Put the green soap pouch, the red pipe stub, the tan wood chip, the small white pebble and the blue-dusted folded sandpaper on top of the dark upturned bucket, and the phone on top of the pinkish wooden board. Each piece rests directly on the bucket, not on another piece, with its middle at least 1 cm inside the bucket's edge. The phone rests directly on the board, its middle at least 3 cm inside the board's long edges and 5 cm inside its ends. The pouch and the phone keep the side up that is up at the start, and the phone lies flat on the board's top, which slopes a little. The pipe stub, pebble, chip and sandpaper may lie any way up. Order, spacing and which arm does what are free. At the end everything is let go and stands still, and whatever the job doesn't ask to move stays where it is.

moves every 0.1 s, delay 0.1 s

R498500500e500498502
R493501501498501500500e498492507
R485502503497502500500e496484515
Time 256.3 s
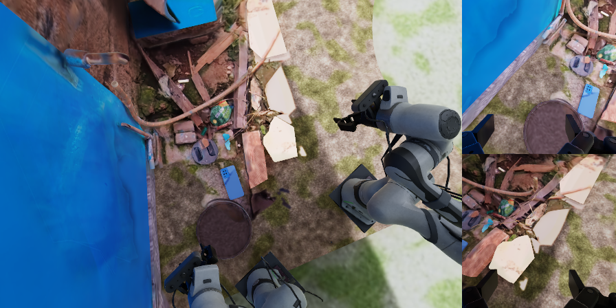C582 R597733324466587536572499570089e689688203 L467734203470588536574497568088e579688104

R474504505494503500500e492473526
R461505507492504500500e485461539
R447507510490505499500e477451551
R435511511489506499500e466444561
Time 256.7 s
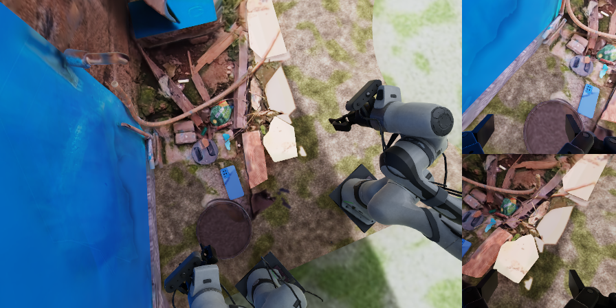C582 R592735323467588533573502568089e688684208 L467734203470588536574497568088e579688104

R423518509487507498500e455441570
R413526506486508497500e443442576
R405535502485509496500e431446581
R398545495485509495500e419454582
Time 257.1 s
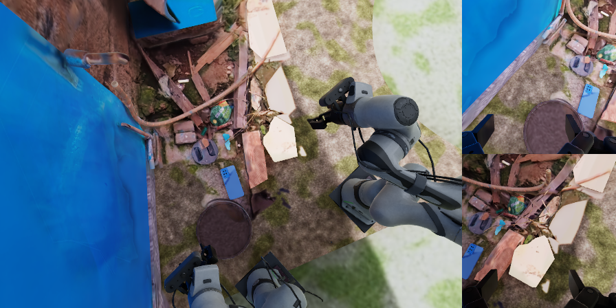C582 R574741323470592525577508563089e679671224 L467734203470588536574497568088e579688104

R393555487485509494500e408464580
R391565478485510494500e399475576
R391575468485510493500e392488570
R420556478489508495500e417496549
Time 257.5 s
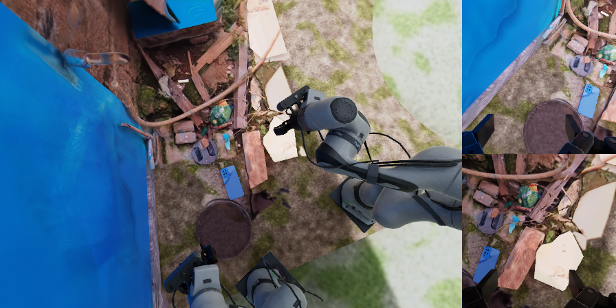C582 R543759314478597512583512555089e655661245 L467734203470588536574497568088e579688104

R424562471490508495500e415505543
R426568463490509495500e414514536
R424579447490510494500e408523532
R425590435489510493500e403532528
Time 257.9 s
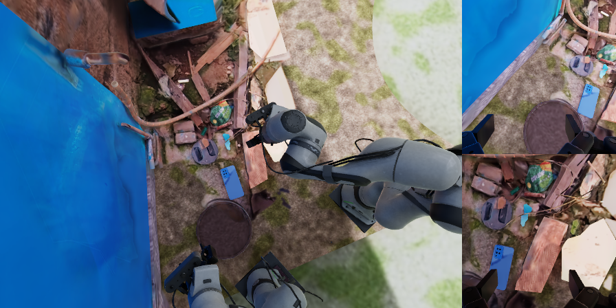C582 R526776304484599505587511549089e634661256 L467734203470588536574497568088e579688104

R444568453492508495500e426527519
R451569454493508494500e429532514
R458568455494509494500e435536509
R462570448494509494500e436539504
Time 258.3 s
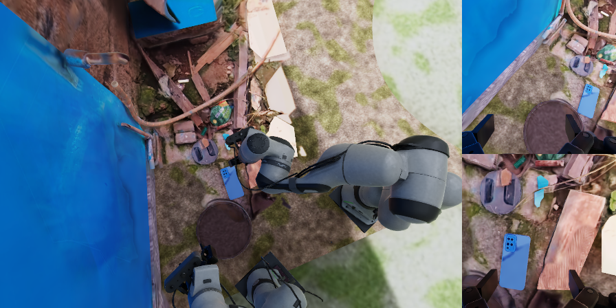C582 R512799286492600498590508542089e612669261 L467734203470588536574497568088e579688104

R466571444494509495500e440541501
R472565449495508495500e448539499
R478552460496507496500e459534498
R482534475497506498500e472525499
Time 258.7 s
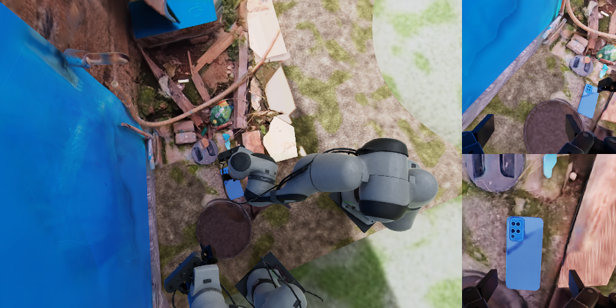C582 R506820270499600493593503537089e597678261 L467734203470588536574497568088e579688104

R485517488498505500500e484515500
R488505496499504501500
R490499499499503501500
R491498499499503501500
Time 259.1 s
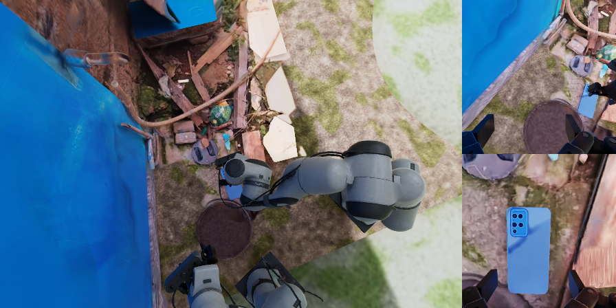C582 R504826266501600492594502534089e592683260 L467734203470588536574497568088e579688104

R493499499499503501500
R494499498499503501500
R495500498
R495500498
R495500498
R495500498
R495500498
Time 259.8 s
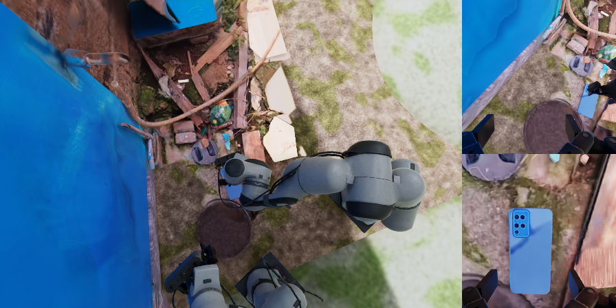C582 R503826266501600492594502534089e592683260 L467734203470588536574497568088e579688104

R495500499
R496500499
R497501499
R498501499
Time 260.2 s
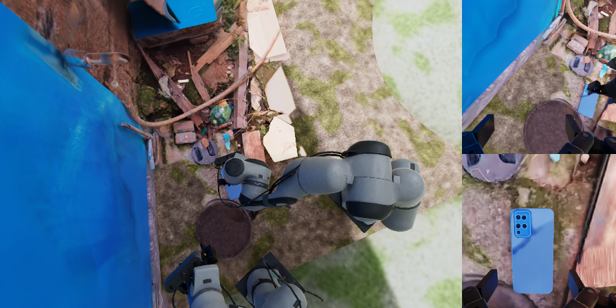C582 R502826266500600492595503532089e591684260 L467734203470588536574497568088e579688104

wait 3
R498515498
R497528497
R497536497
R497538497
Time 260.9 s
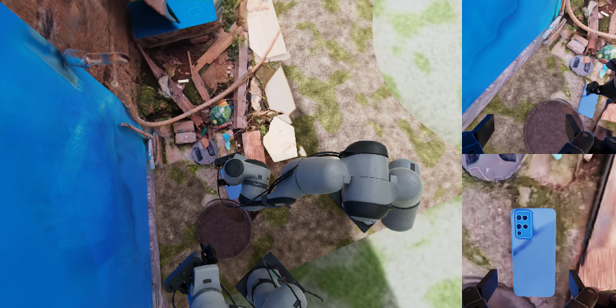C582 R502831265499600491595503532089e589686261 L467734203470588536574497568088e579688104

R497533498
R496525498
R496516499
R496511499
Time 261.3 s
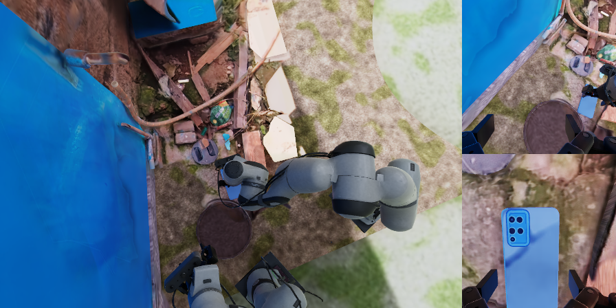C582 R502840264500600491595503531089e584691262 L467734203470588536574497568088e579688104

R497509499
R498509499
R499509499
R499510499
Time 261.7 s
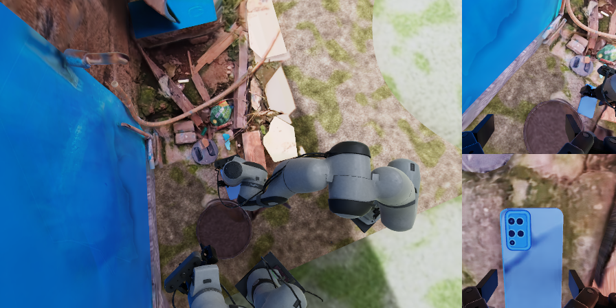C582 R501843264500600491595503531089e583694262 L467734203470588536574497568088e579688104

R499510499
R499507499
R499504500
hold
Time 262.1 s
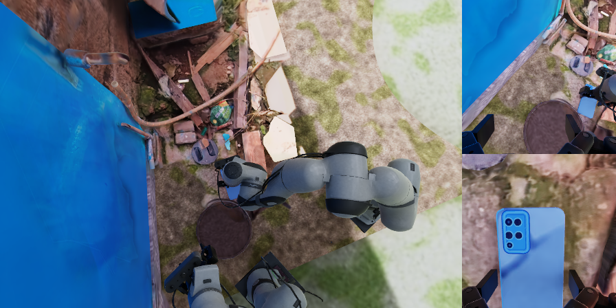C582 R501845264500600491595503531089e582695262 L467734203470588536574497568088e579688104

hold
hold
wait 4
R501500501501500500460
R501500501501500500460
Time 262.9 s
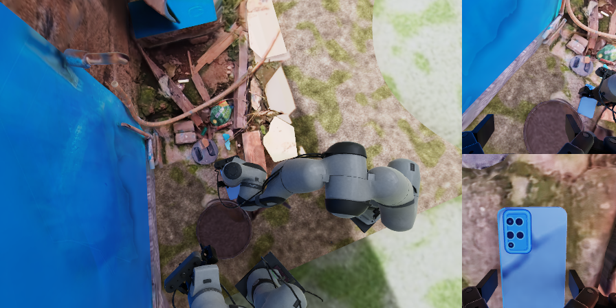C582 R501846263500600491595503532085e581695262 L467734203470588536574497568088e579688104

R501500501501500500460
R501500502501500500460
R501500502501500500460
R501500502501500500460
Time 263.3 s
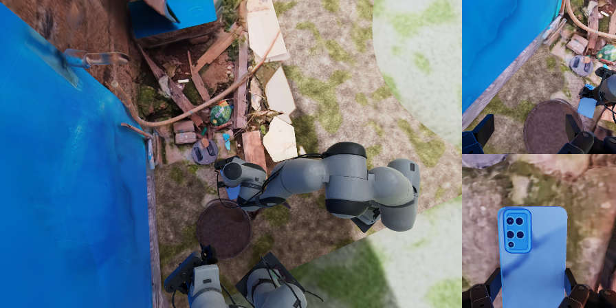C582 R501845263499600491595503532077e582695262 L467734203470588536574497568088e579688104

R501500502
R501500502
R501500502
R501500502
R501500502
R501500502
R501500502
R501500502
R501500502
R501500502
R502477503
R503454504
R516441515502504498490
R532433525504508496490
R546447532504509494490
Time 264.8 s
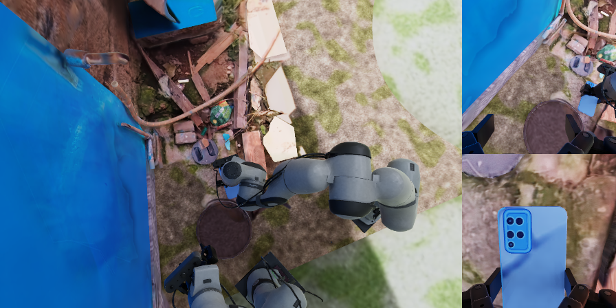C582 R500836267498600493596504529077e585690261 L467734203470588536574497568088e579688104

R554464534503508494490
R556479534503506495490
R545488523502504495490
R542491523502504496490
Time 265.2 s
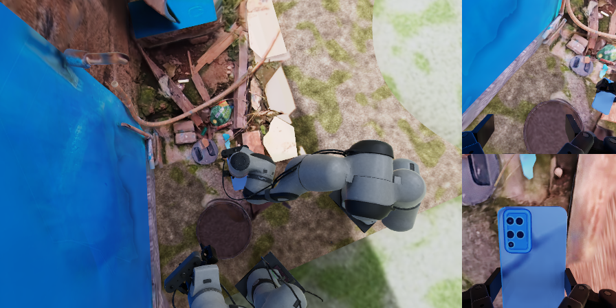C582 R510829276501600496598500522077e592683261 L467734203470588536574497568088e579688104

R540491525502504497490
R543491530503505497490
R535490524502504498490
R532496522502503499490
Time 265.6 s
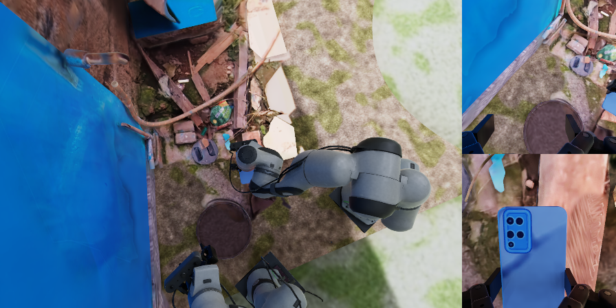C582 R520830285505600498599495516077e595680262 L467734203470588536574497568088e579688104

R528500518502502499490
R526504516502502499490
R524505515
R520503512502501499490
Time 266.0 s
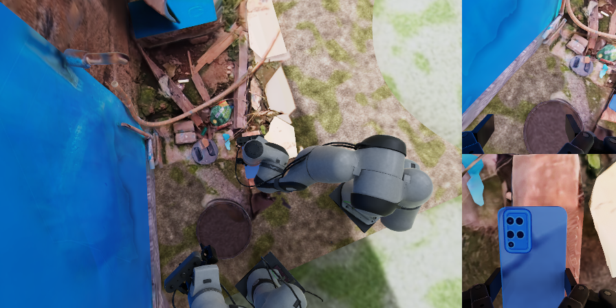C582 R526832289506600499599494512077e596680264 L467734203470588536574497568088e579688104

R514504508
R509505505
R506507503
R505508502
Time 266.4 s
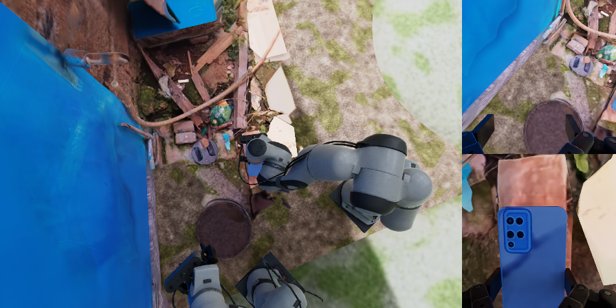C582 R529834291506600500599494511077e596680264 L467734203470588536574497568088e579688104

R504509502
R504509502
R503508502
R502504502
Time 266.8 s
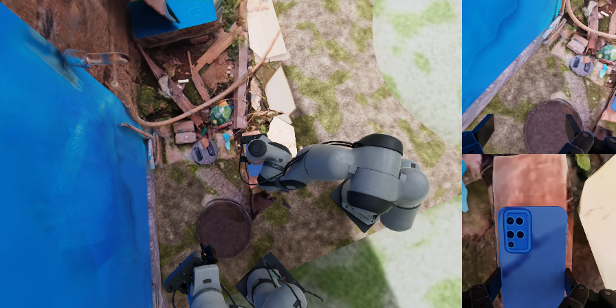C582 R530837291506600500599494511077e595681265 L467734203470588536574497568088e579688104

R501502502
R501501502
R501501502
R501501502
R501501502
R501501502
R501501502
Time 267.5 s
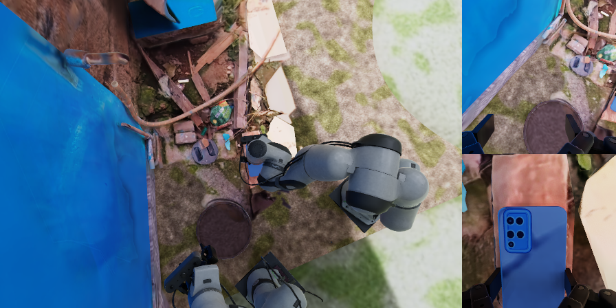C582 R530837291506600500599494512077e594682265 L467734203470588536574497568088e579688104

R502501501
R502501501
R502501501
R502500501500500500514
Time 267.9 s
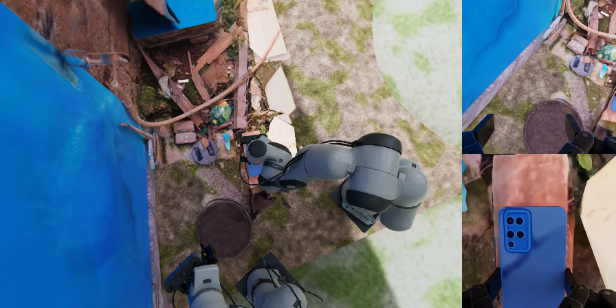C582 R529838292506600500599494512077e594682265 L467734203470588536574497568088e579688104

R502500501500500500512
R502500501500500500512
R501500500499500500505
hold
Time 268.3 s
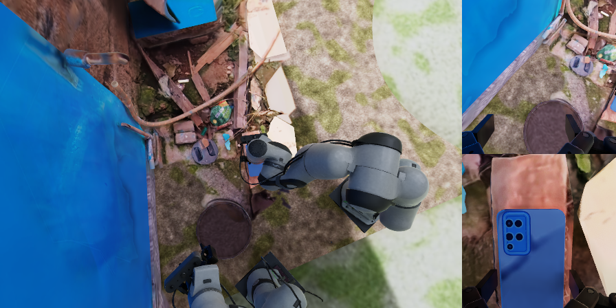C582 R530838293506600500599494511089e594682266 L467734203470588536574497568088e579688104

R500500497
R500500496
R499500496
R499500496
R500500497
R500499497
R499486497
R499472498
R489464505500498500500
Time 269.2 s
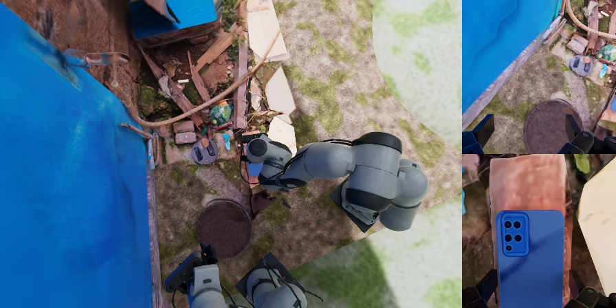C582 R529837293506600500599494511089e595681266 L467734203470588536574497568088e579688104

R481459513499497500500
R474468521499495500500
R469479527499493500500
R471491527499493500500
